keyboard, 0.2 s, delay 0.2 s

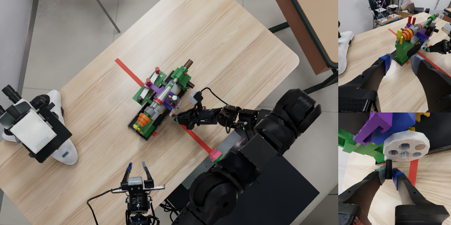R 27 1341 296, -88 47 7, 41 67 61, 10. L -104 1184 110, -7 25 97, 100 0 7, 33. Camera 1402, 0 97 23, 100 0 0

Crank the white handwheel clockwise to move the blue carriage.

R> r1 x7
